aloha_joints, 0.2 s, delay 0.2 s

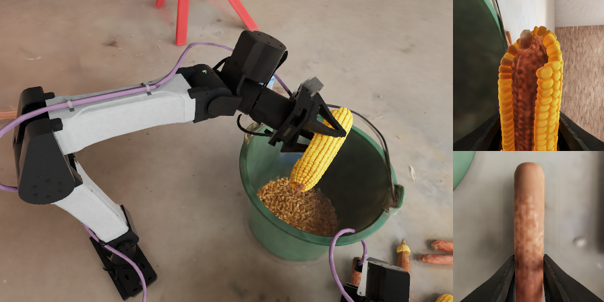R joints 40 113 64 -13 6 6, 349 -70 22, 42 22 -88, 53 -85 4, 25. L joints -11 83 76 -19 47 -68, 380 144 345, 47 -83 -30, 11 -28 95, 48. Camera 35 6 725, 40 48 -79, 77 -63 1
[-0.186, 1.454, 1.324, -0.325, 0.821, -1.190, 0.53, 0.692, 1.974, 1.119, -0.233, 0.097, 0.108, 0.28]

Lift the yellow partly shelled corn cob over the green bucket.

[-0.238, 1.473, 1.294, -0.138, 0.778, -1.289, 0.05, 0.674, 1.985, 1.150, -0.275, 0.065, 0.104, 0.00]
